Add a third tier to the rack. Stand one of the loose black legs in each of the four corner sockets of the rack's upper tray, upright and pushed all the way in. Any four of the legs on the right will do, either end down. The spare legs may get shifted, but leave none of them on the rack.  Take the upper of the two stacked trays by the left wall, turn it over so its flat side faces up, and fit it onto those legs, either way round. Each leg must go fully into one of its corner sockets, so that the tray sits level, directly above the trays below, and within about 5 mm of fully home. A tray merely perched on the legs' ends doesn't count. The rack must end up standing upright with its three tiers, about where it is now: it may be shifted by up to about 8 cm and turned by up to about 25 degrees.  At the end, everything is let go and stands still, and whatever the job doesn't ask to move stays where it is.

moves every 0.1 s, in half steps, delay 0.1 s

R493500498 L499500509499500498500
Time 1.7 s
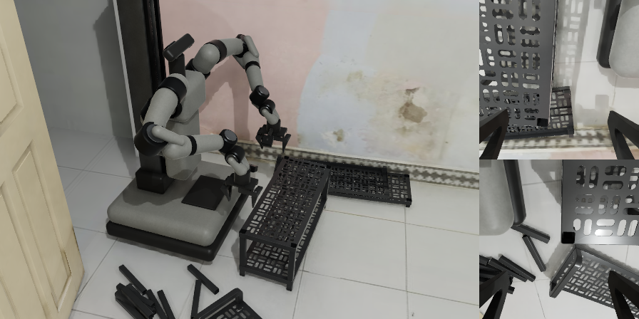C534 R504774584498600498593501463090e436686552 L538775673501600502406501533089e505686741

R485500493500500500500 L499500520499500498500
R463502486502496499500 L499502543497500492500
R444506480504494501500 L497502563496498489500
R421506469504494501500e424434525 L490506595495498485494e418432532
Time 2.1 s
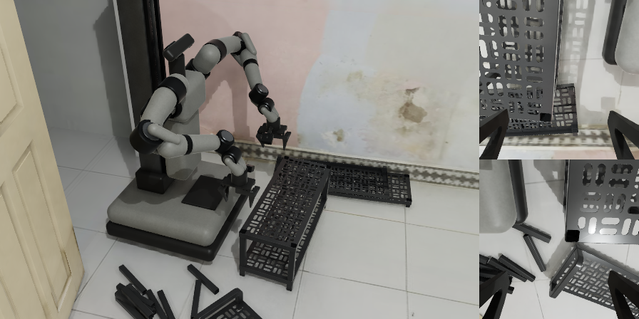C534 R500774583499600500594501466090e432683553 L539775677507600499406507533089e500683744

R408506463504494499500e414424538 L490506614492498479494e400422528
R398500454503492497500 L500500636493494475491
R400496441502490493500 L516496645494492470495
R383504447505492496500 L504506647494494472491
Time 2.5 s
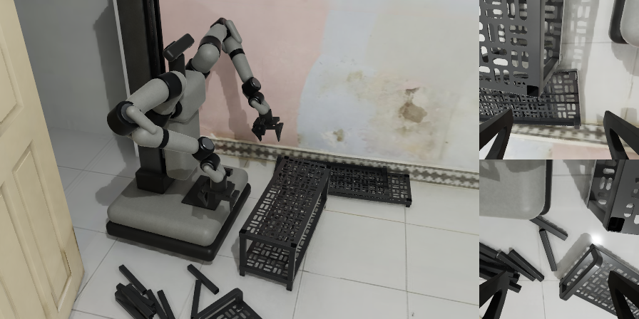C534 R482776579499600505597502475090e416671560 L537776698521597492408523533080e483670749

R376510451506492498500 L493518650495494474494
R385514452504492499500 L491530639493494475494
R388518460504492499500 L491540633493496475500
R401520468504494499500e459490540 L489550610494498479495
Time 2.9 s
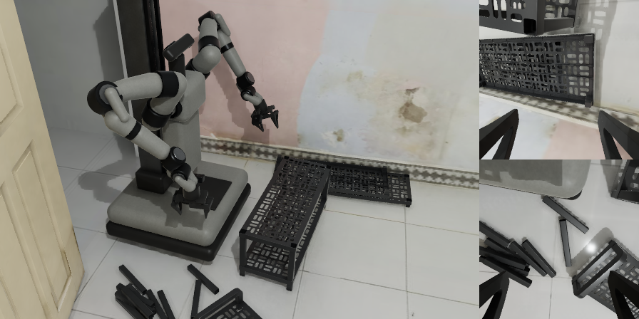C534 R460779571501600510599501484090e401662572 L538780725541590487414543528071e473665749

R411520477504494501500e469498531 L490554591494498483500
R442512474501494497500 L493548556493500488500
R460506478501494496500 L492542543495500491500
R468506488 L492530526494500496500
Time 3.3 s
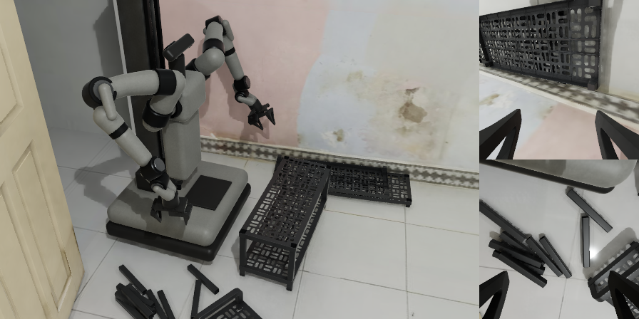C534 R444783567501599513599501489090e396660577 L538788742554583485421556525066e478669750

R471506491 L494520519497500497500
R489502498 L498508507
R493500498 L499506503
R495500498
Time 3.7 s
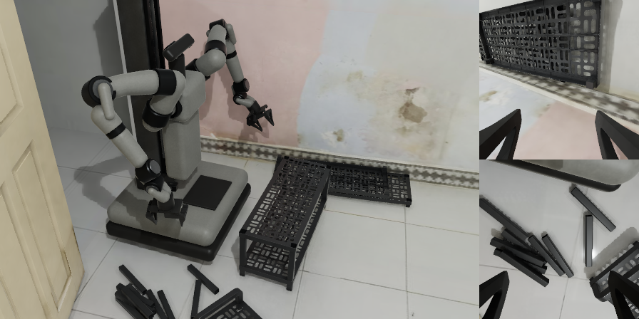C534 R441783566501599513599500490090e396660578 L537791745556581483422558524066e482673750

R495500498
R495500498
R495500498
R496500499
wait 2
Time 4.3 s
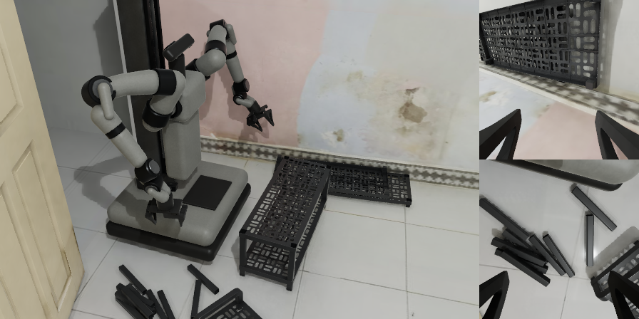C534 R440783566501599513599500489090e396660578 L537791745556581483422558524066e482673750

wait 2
R504506494497498499500
R509514490
R520532480492498501492
R532548471486498503492
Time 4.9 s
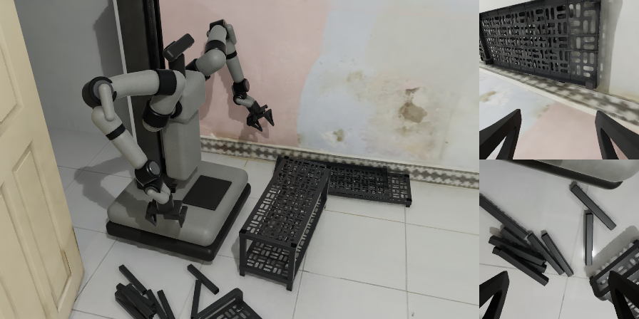C534 R441785564501599511600500490088e398661576 L537791746556581483422558524066e482673750

R546568462480496503485
R554584455477496502490
R561596450475494503481
R563602452474494503488
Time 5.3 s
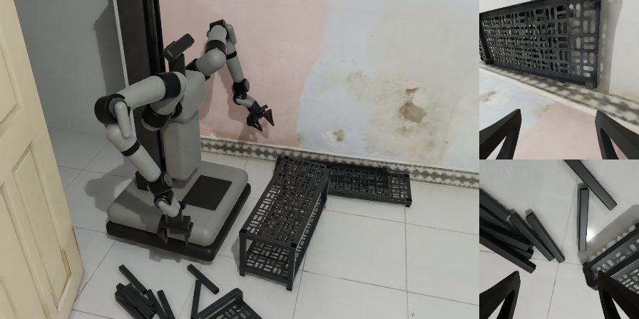C534 R448799554499600496600500492067e410671564 L537791746556581483422558524066e482673750

R568606454475494501482
R559610464477496500490
R537606480482496502495
R526600495486498503500
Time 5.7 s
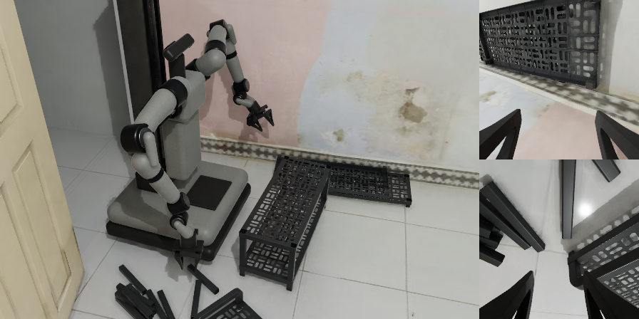C534 R459819543499597476600500495045e427689554 L537791746556581483422558524066e482673750

R515582505492498501500
R509568507494500500500
R505544507
R503528503
